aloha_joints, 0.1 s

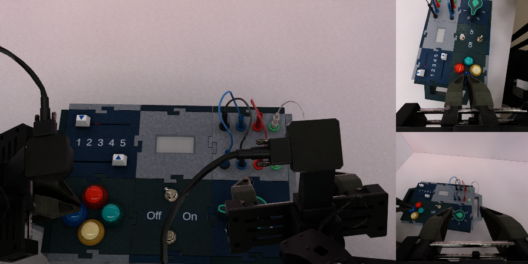R joints 73 -17 59 -65 46 110, 190 -84 194, 70 16 -70, 21 -98 0, 67. L joints -10 -12 72 -65 33 124, 168 167 102, 12 -53 -84, -98 -22 -1, 0. Camera -31 -11 757, 44 4 -90, 10 -100 0
[-0.171, -0.213, 1.261, -1.137, 0.574, 2.172, 0.00, 1.281, -0.300, 1.030, -1.139, 0.802, 1.928, 0.98]

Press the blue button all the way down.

[-0.177, -0.215, 1.257, -1.118, 0.573, 2.147, 0.00, 1.281, -0.300, 1.030, -1.139, 0.802, 1.928, 0.98]
